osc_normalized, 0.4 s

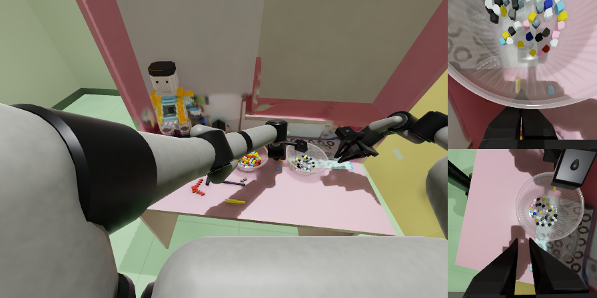R 470 -348 112, -5 44 -90, 99 11 0, 20. L 556 -165 14, 9 -22 -97, -97 20 -14, 0. Base. Camera 65 59 574, 70 1 -71, 0 -100 -1

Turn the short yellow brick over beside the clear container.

[0.000, 0.000, 0.000, 0.000, 0.000, 0.000, 0.57, 0.025, -0.032, 0.080, -0.149, 0.015, 0.068, 0.62, 0.000, 0.000, 0.000]
